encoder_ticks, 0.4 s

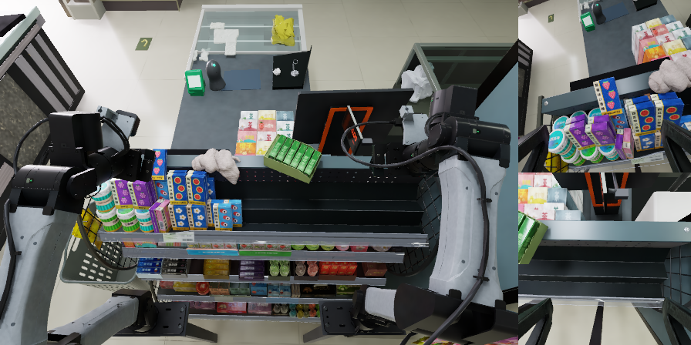R joints -14 78 97 -83 -7 -12, 280 -328 296, 45 1 -89, 0 -100 -2, 98. L joints -5 65 82 -59 -5 12, 303 270 325, 75 2 -67, -15 -97 -21, 98. Camera -80 -27 825, 54 1 -84, -1 -100 -2
1890,2936,3155,1102,1966,1912,98,1997,2785,2979,1374,1991,2184,98

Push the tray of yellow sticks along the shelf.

1890,2936,3155,1102,1966,1912,98,2121,2856,3093,1190,2094,2180,98
